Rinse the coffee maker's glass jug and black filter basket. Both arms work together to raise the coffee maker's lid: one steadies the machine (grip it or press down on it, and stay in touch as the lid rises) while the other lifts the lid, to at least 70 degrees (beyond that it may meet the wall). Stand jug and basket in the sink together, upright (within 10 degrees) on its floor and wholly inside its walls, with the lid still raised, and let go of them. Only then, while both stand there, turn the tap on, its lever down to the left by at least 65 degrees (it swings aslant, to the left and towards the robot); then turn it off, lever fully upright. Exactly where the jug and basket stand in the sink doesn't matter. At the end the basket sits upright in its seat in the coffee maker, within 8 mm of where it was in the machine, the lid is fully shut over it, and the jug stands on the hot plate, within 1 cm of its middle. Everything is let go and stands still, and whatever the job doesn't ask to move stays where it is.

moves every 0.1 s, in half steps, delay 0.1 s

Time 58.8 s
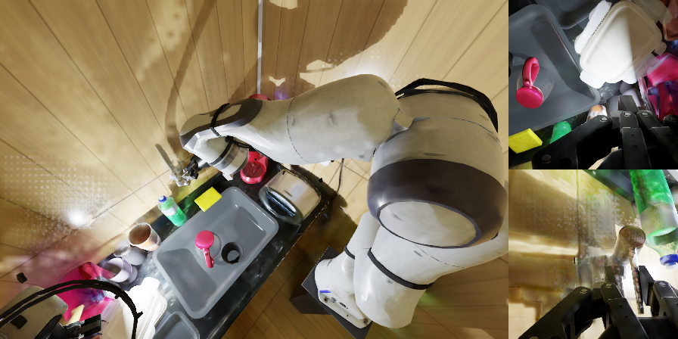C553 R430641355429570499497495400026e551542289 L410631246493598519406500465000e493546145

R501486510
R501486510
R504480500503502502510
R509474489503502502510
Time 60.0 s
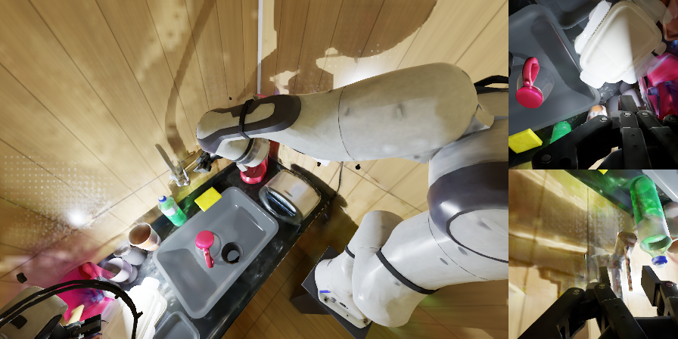C553 R451639353440580501497499400036e566539282 L410631246493598519406500465000e493546145

R617636390497490461500
R609636392496490463500
R592636390494488471500
R582636388491488476500
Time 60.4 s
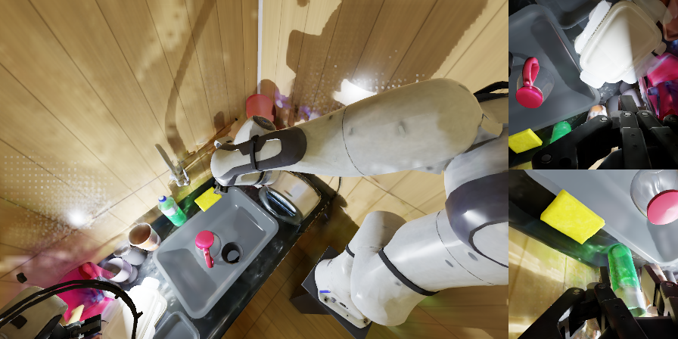C553 R463657342454589496500496400036e567538281 L410631246493598519406500465000e493546145

R561640383487486483500
R543646379485484489500
R525648378482482494500
R517650380481482496500
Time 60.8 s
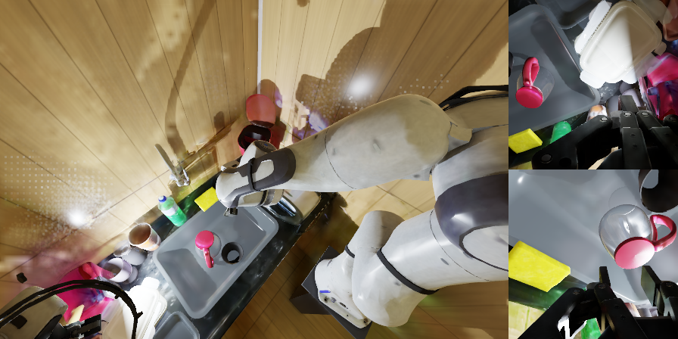C553 R470677324460590484506485401036e559540283 L410631246493598519406500465000e493546145

R513630399483484497500
R509610417486486496500
R504568446491490499500
R501536463495492501500
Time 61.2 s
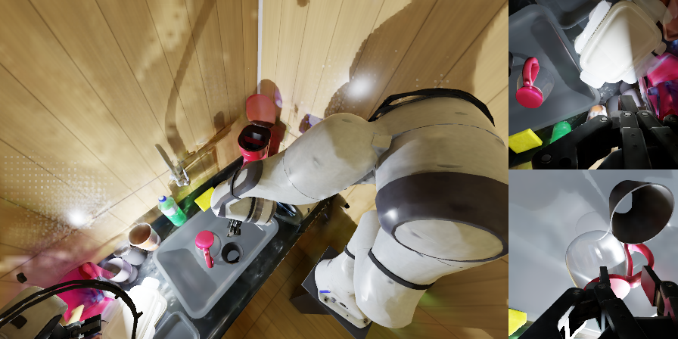C553 R471693315463590476511478403036e548543287 L410631246493598519406500465000e493546145

R501514475498494503500
R502504476
R508502475
R509504473
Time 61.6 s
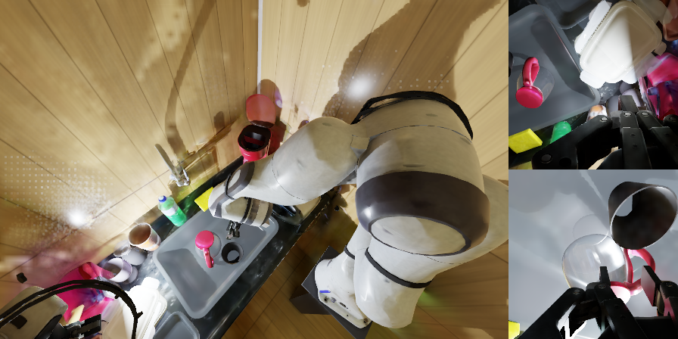C553 R469693314462589475512478403036e545544288 L410631246493598519406500465000e493546145

R511504477
R513504482
R514502487
R510500494
